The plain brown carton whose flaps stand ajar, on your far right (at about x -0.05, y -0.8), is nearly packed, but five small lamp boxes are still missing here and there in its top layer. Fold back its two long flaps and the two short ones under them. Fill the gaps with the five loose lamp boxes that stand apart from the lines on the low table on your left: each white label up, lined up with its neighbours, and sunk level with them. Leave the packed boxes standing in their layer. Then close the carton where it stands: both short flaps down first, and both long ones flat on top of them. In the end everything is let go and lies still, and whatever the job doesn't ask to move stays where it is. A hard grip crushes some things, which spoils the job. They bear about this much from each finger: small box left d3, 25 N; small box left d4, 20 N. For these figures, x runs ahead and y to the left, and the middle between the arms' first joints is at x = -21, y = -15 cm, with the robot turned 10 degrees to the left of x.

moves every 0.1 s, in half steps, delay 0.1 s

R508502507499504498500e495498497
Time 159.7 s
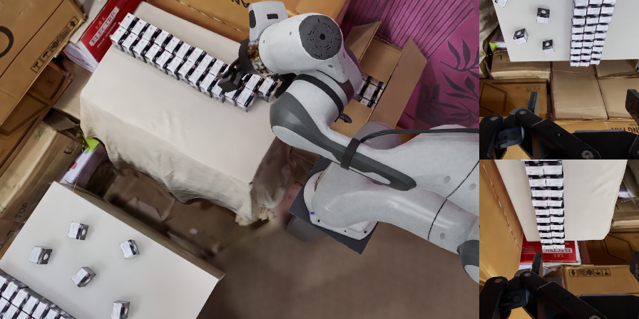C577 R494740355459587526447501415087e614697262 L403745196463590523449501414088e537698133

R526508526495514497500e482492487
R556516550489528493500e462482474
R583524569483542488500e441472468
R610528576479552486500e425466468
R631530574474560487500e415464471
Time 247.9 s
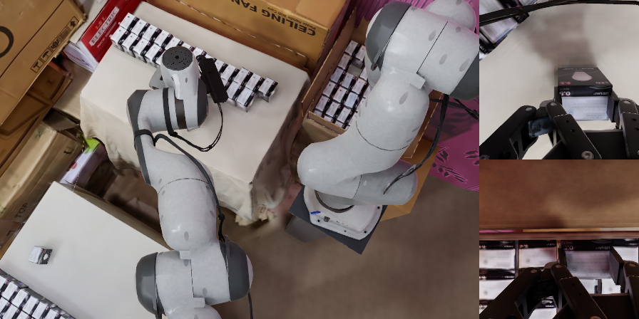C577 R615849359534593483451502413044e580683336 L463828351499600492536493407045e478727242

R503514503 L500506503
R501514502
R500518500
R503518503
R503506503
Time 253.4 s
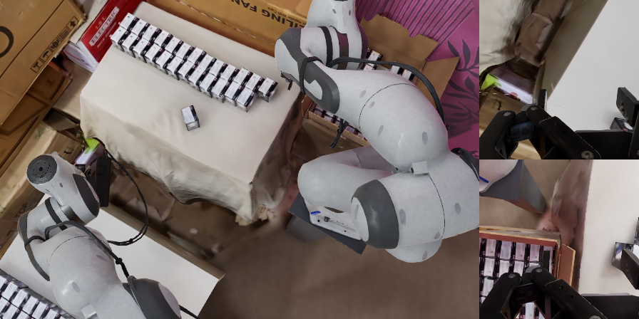C577 R540795357492596474409503540072e569675270 L391837293500600496499496400073e449703218

R433516497498520501500 L452528466503508497500
R433518497498520501500 L454528465502508499500
R435516499497520503500 L452528469502508499500
R433516500497522503500 L452526469503508500500
R432516501496522501500 L450528466502510499500
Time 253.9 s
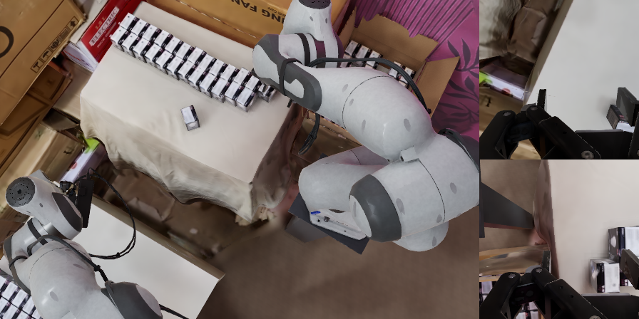C577 R523799354484595473418502557072e568673276 L378844283500600497492498400073e441706216

R432516501497520500500 L450528466502510499500
R432516501498520501500 L452528469502508499500
R433516503498520501500 L452528469503508500500
R433516503497520503500 L451528468503510500500
R431516504497522503500 L450526466502510499500
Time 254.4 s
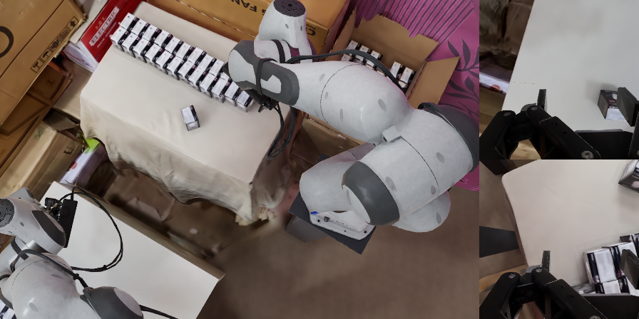C577 R505803353478594474430503571072e564671284 L365851273501600498484499401073e433712213

R430516502497522503500 L450526466502508499500
R432516501498520501500 L450526466502508499500
R430516502498520501500 L452528466502510499500
R431516504497520503500 L450528466502510499500
R430516502497520503500 L450528466502508499500
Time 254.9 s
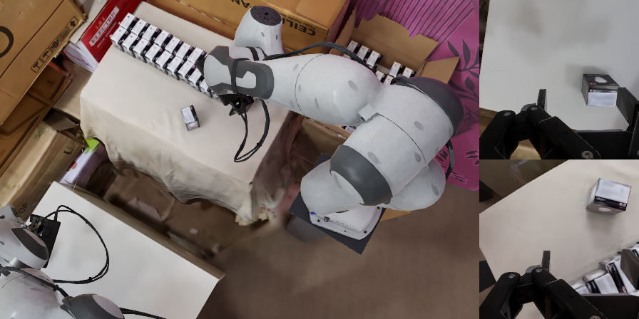C577 R487807353471593476445504583072e558671293 L352858262502600499476500403073e426718208

R458510503498512501500 L471516483
R466510502500512500500 L477516488502504499500
R463508504498514501500 L477516488500506500500
R453510502498512501500 L467520478500506500500
R473508504498508501500 L479514486
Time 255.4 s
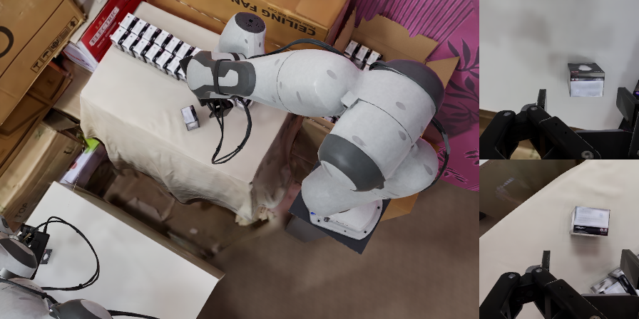C577 R475809353467592478455505589072e553671299 L344862256502600500471501404073e421724206

R484504505500506500500 L492512499
R481504502500508500500 L497514503
R476506502500508500500 L492520496
R478508502 L490516498
R484506505500506500500 L492512499501502502500
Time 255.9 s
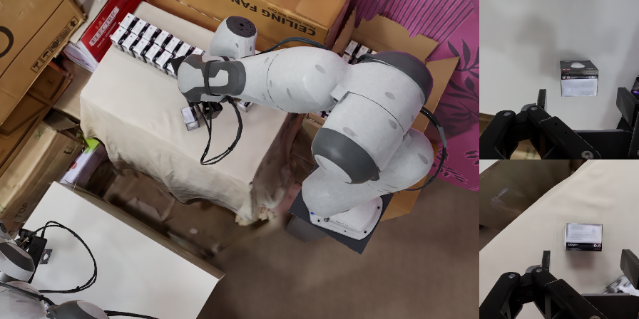C577 R470810352465591479460506592072e550672303 L342866254503600500471501404073e419727205

R483504504500506500500 L494512499
R483504501500504500500 L493514498
R484504503500506500500 L493514498
R491504505 L494508502
R495504504 L497504503
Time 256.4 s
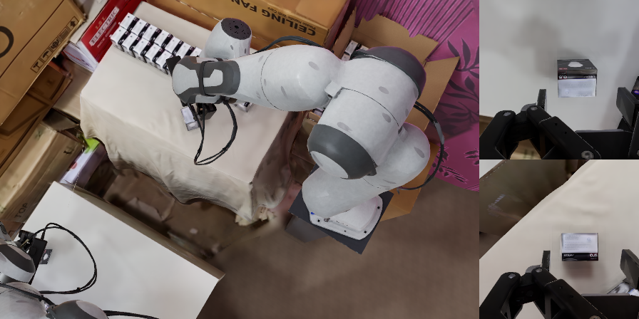C577 R466811352464591480464506593072e549673305 L341869253502600500470501405073e418730205

hold
R498500504
hold
hold
hold
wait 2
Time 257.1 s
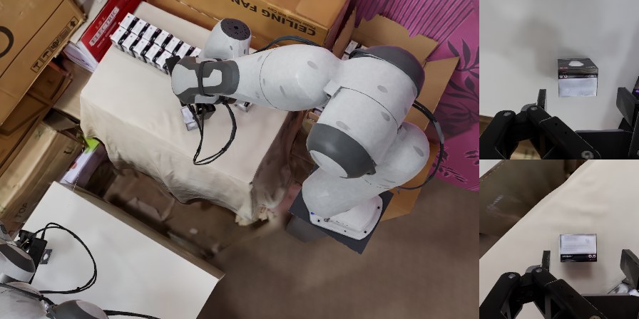C577 R466811353464591481465506593072e547673306 L340869253502600501470501405073e417732205

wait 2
R496528495 L499524498
R490554490500498500500 L499548498500498500500
R487566490 L497560500
R486554496 L497550503
R490534498 L497530503
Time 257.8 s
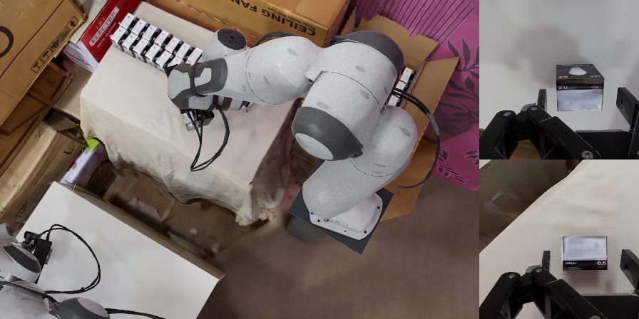C577 R464822351465591480464506593072e542675313 L340879253502600501470501404073e416737205

R492528496 L498522501
R493514498498500501472 L501512502499498498471
R497502500498500501472 L501502502500498500471
R500496500501500502475 L501496502500498500475
R502498499500500500485 L500498500500500500485
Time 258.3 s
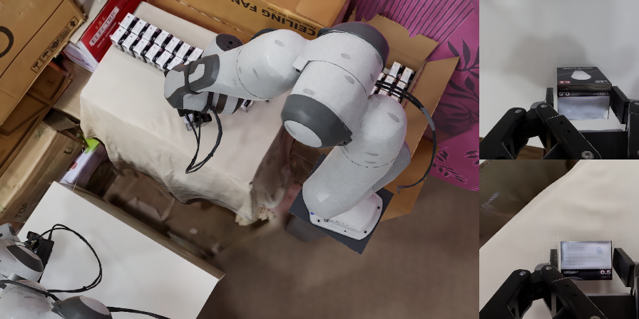C577 R463827351464591480464507593054e538678318 L340883253502600501471501404054e415742206

R500498497500500500495 L502498499500500500495
hold
hold
hold
hold
